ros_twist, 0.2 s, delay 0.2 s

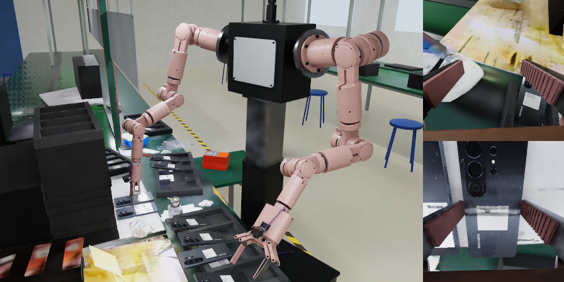R 459 -355 25, 12 -5 -99, -35 -94 0, 78. L 570 447 192, 74 1 -68, -1 -100 -2, 81. Base. Camera 1148 1005 849, -61 -72 -34, -76 65 0

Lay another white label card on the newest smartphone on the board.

right_twist: {linear: {x: -0.030, y: -0.013, z: 0.121}, angular: {x: 0.01, y: 0.00, z: -0.02}}
right_gripper: {position: 0.081}
left_twist: {linear: {x: 0.000, y: 0.000, z: 0.000}, angular: {x: 0.00, y: 0.00, z: 0.00}}
left_gripper: {position: 0.081}
cmd_vel: {linear: {x: 0.000, y: 0.000}, angular: {z: 0.00}}
